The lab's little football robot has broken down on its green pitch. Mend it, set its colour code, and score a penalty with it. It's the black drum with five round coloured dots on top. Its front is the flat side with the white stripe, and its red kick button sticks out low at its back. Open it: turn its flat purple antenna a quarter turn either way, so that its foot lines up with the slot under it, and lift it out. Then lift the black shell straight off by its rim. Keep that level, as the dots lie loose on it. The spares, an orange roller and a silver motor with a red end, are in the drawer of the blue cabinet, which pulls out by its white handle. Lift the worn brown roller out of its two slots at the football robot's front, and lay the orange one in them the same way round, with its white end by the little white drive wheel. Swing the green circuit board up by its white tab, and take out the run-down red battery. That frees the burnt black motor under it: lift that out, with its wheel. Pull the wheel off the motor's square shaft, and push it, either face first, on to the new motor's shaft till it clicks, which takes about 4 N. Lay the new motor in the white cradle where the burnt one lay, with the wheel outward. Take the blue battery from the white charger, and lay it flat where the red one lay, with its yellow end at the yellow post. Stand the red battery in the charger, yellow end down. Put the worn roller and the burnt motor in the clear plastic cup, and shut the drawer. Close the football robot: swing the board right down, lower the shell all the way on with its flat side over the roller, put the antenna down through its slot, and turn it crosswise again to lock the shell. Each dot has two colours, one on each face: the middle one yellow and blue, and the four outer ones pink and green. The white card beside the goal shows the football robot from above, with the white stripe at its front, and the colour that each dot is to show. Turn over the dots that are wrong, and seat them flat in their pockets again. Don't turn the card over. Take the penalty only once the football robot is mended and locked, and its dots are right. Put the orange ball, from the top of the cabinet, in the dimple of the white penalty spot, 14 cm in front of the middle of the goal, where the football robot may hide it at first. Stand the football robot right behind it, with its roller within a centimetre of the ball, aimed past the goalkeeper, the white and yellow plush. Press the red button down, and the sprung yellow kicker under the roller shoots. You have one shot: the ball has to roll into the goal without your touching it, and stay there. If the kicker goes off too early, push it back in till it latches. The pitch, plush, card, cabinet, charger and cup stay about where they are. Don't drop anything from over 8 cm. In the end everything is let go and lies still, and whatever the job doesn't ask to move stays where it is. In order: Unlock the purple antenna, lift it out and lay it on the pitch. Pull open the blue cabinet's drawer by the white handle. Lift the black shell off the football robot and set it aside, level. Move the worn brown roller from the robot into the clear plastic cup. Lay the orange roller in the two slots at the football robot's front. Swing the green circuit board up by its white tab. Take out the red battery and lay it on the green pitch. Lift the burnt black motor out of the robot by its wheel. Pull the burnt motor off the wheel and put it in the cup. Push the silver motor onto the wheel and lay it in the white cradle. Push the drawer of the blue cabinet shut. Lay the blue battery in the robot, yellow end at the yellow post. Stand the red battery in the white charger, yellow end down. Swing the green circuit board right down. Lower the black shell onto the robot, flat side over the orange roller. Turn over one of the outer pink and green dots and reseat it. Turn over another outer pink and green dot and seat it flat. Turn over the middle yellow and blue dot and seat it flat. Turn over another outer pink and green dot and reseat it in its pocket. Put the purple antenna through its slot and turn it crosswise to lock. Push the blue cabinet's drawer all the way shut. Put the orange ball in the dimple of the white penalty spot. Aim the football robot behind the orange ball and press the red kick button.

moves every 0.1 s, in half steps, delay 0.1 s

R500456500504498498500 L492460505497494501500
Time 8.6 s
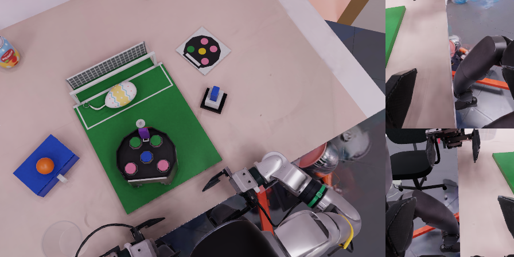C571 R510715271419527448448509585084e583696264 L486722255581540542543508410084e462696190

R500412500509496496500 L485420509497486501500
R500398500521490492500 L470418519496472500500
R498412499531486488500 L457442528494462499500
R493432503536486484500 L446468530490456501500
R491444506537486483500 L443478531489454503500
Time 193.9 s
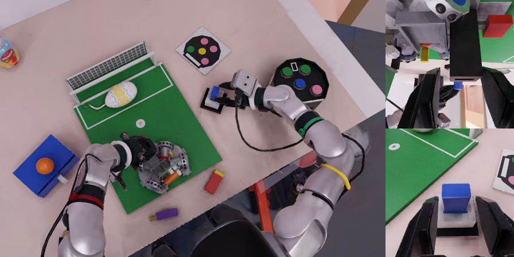C571 R515713348417547530535502594038e571672295 L472710309552574543435501576038e452653250

R496504500 L496502502
R497504498
R497502498
R497502498499500497462 L499502502500500500462
R497502498501500498462 L499500502500500500462
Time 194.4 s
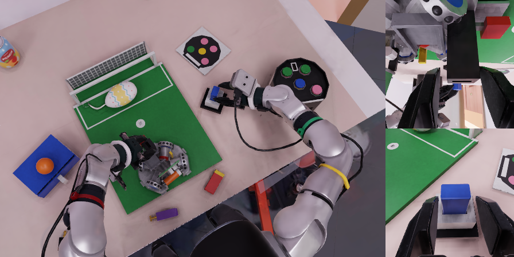C571 R515714349417548530535502594033e571672295 L472710310551574543435501576032e453653250

R498502499500500500473 L499500502500500500475
R500502500500500500473 L500500500500500500475
R500502500500500500473 L498500499500500500475
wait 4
L500500500500492500490
L499500502500482500490
L500502500500468500490
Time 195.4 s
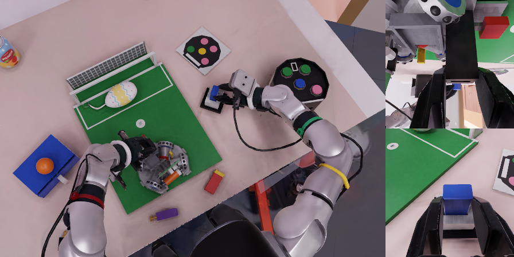C571 R515714349418548530535501594028e571672295 L472710310550574545433500575026e452653250

L501502498498458499490
R501478498 L500502496498454499490
R501454498 L505502496498452499490
R496430495502494497490 L507502493497452498490
R491418495508490495490 L511500490497454498490
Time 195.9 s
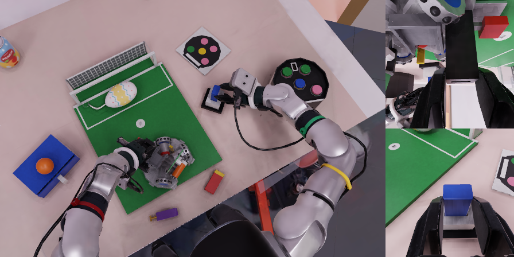C571 R515710348418549530535501594028e572669295 L471710310533573559413499550026e451650246

R488424485516482489490 L514500490497454498490
R486436477523474481490 L516500489497454498490
R485442472526470476490 L518500490498454499490
R483444471526468476490 L519500488498454499490
R486448473527468475490 L522500490498454499490
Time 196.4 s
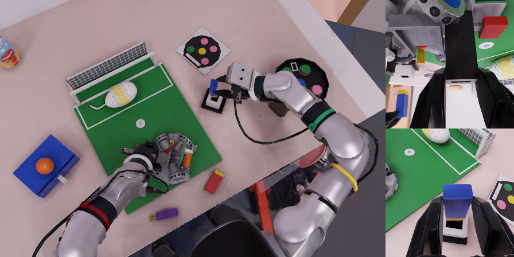C571 R513696345420555524519485597027e574660294 L473710309510574566401499516026e450649245

R486452473527468475490 L522500490499454497490
R488456474529468476490 L522500490501454498490e509522520
R488460474528468477490 L522498490501454498490
R486464473528468477490 L527498491501454498490
R485466474529468476490 L530498490499454497490
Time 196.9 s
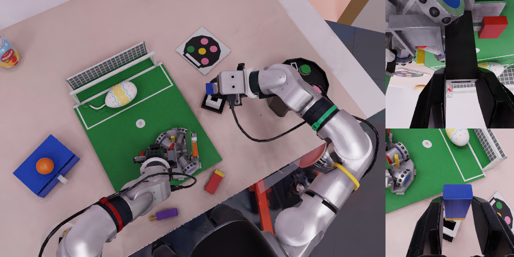C571 R510688339427566517491465593027e573655293 L476710307485574566402498480026e453652249

R485472474529468476490 L530498490499454497490
R487478475529470476490 L530498490499454497490
R485482472529468476490 L526498492501460498490
R485482472529468476490 L520498494501468498490
R484486473529466476490 L509498496501480498514
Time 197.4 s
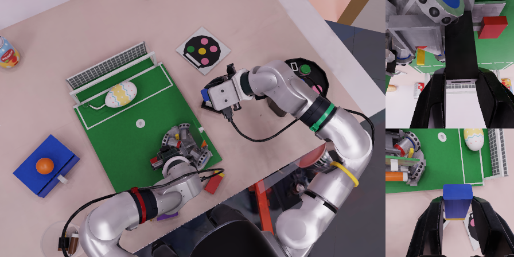C571 R507684333436576515463452580027e572653294 L482710306466574558413498450026e460656257

R484488473529466476490 L504498498501490498514
R486492473529466476490 L501498498500498500512
R486494473527468475490 L507500500
R486496473527468475490 L514478481499500494500
R485496474527468475490 L520456460499496490500
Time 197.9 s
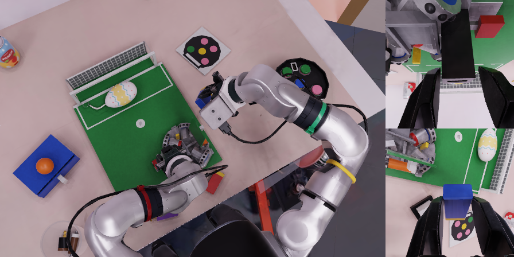C571 R504683327447583517436448557027e569651295 L482710305461574555418498443037e461657258

R492496483519478484490 L519458462501496491500e499458490
R492498483520478482490 L500472465499488483500e488462481
R490500482523476481490 L480484464498480473500
R486502477528468477490 L470490458496474465500
R487504475529468476490 L473486460498474461500
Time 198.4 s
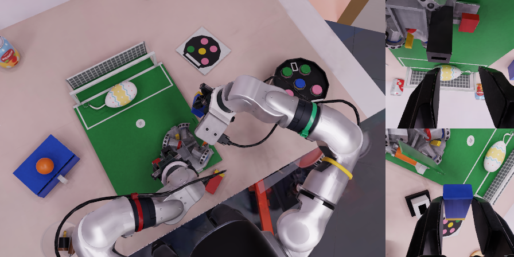C571 R502683323456588521420452535027e566650296 L479703298464579550425507434037e457651254

R487504475530468474490 L476486462498474461500
R487506475530468474490 L476486462498474461500
R487510475529468476490 L475484464499474464500e464494440
R489512477529468476490 L475484464499474464500e466494437
R488516478530468474490 L475486464499476464500
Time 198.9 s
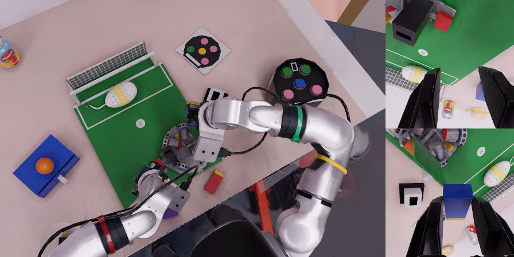C571 R499686317467590529407464505027e561648297 L471700289476588541448524418037e447651241

R488520478530468474490 L477484465500476462500
R488526478530468474490 L477484465500476462500
R488528478529470476490 L477484465500476462500
R487534480529470476490 L476484466500476462500
R485538482531470477490 L475482468500474462500
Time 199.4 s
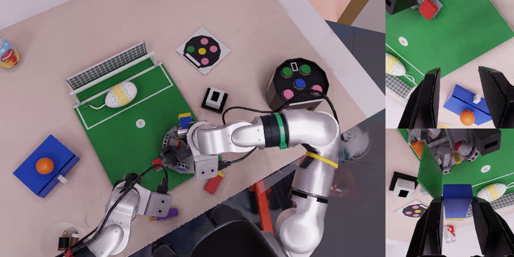C571 R496693311476589539404484476027e555648299 L463697281492593536476533409037e442651225

R489538484530472478490 L476482471499476464500
R490534486526476481490 L481486474500480469500
R494528491521482485490e466490498 L485488479500486474500
R495516497512488491490e477482495 L493494489501492484500
R498514499511492493490 L495494492500494488500
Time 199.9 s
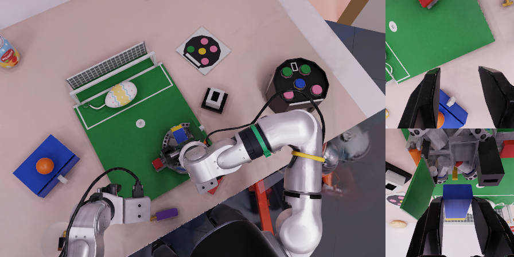C571 R494701307479584550410504456027e546649300 L457694275506594535501535406037e442651213

R498516496510492492490 L495496492500494488500
R494514494511490493490 L490494489500492488500
R497510498511492493490 L492496490500492488500
R498510496510492495490e480488495 L494496491500492488500
R496510495509492494490e478484494 L495496490499492490500
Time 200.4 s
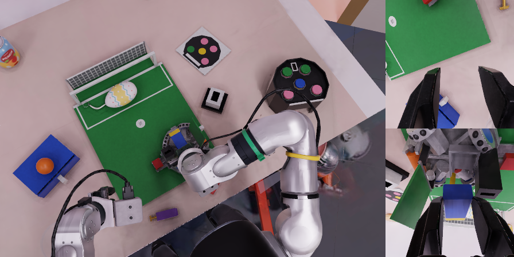C571 R493704305480582553414511451027e542648300 L455693273511593535509534407037e443650210

R498510496509492494490 L494496491499494490500
R500508500505496496490 L497498493500498493500
hold
R498496503
R498496503
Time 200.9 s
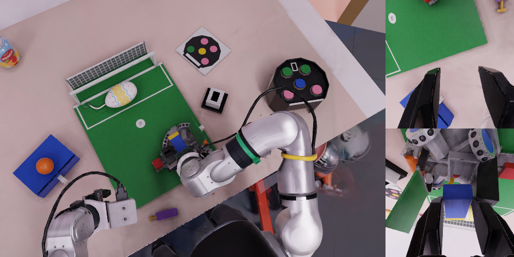C571 R493706304481581555416516448027e540647299 L454692272515592536514534407037e443650208

R498496503
hold
hold
hold
hold
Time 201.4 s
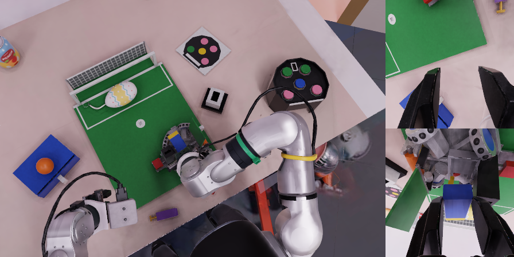C571 R493706305480581556416516448027e539647299 L454692272515592536514534407037e443650208

hold
R500508500
R498514499502502501490
R499520497
R501520498503502502490
R503518499
R501520498502502504490e485500498
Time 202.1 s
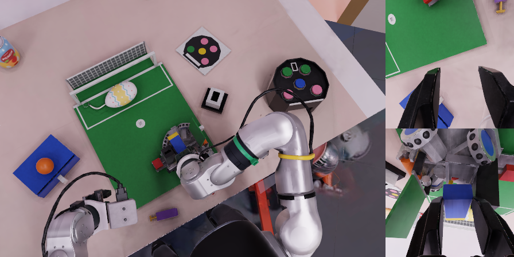C571 R493708305480579558416516449027e538649299 L454692272515592535514533407037e443650208

R501516498e484494495
R502510501
R504508500
R503504499
R503504499
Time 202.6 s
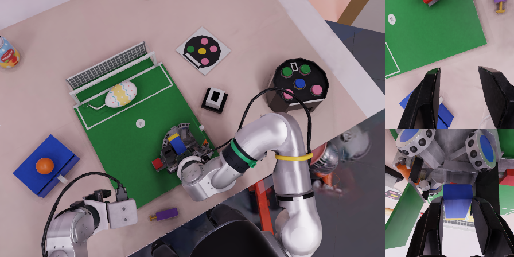C571 R493710305479578559415515449027e536649299 L454692272515592535514533407037e443650208

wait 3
R501506498499502497490
R502512497
R503516499
R503516502
R501510503
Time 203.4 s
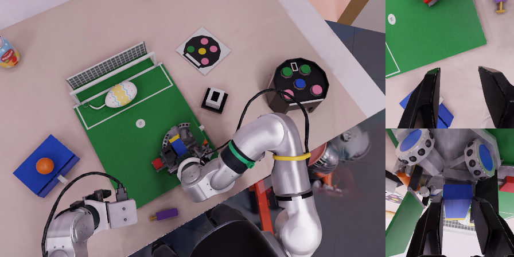C571 R493713304481579558415516450027e535650299 L454692272515592535514533407037e443650208

R499504502
R498502496
R496502491
R496500488e484492492
R497502486e484490492
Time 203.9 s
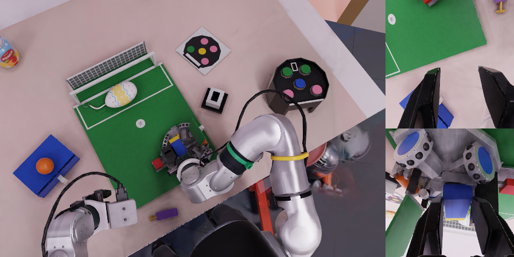C571 R493713304481578559414516451027e534650299 L454692272515592535514533407037e443650208

R499502490
R500504493
R500506496487500502490
R502508497476500504490
R502508497469500504490
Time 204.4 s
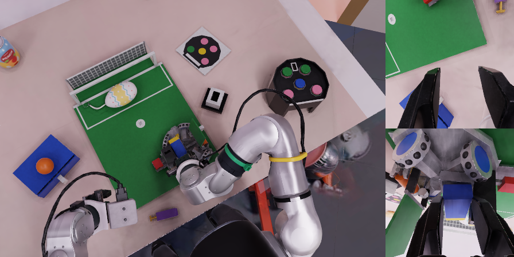C571 R493713304481579558413514452027e533649298 L454692272515592535514533407037e443650208

R502508497470500503490
R502510497473498502490
R501510498475498503490
R502508497483498501490
R501506494491498499490
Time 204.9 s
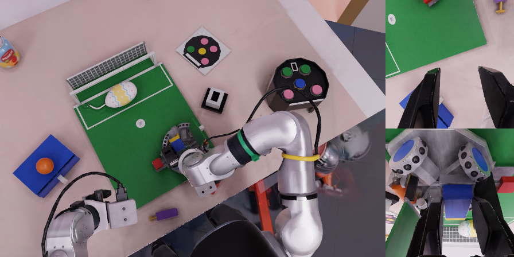C571 R493714304478588542413501451027e540648299 L454692272515592535514533407037e443650208

R501504494
R501504494
R501504494
R501504494
R501502494
R500502496
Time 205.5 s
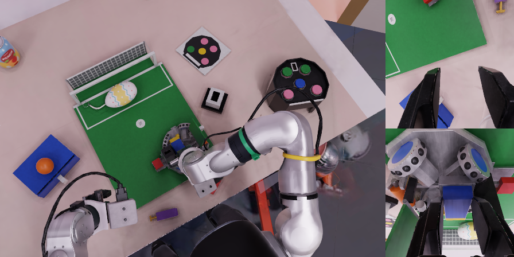C571 R493714304478589540413500451027e541648300 L454692272515592535514533407037e443650208

hold
hold
hold
R500500500500500500514
R500500500500500500511
R500500500500500500509
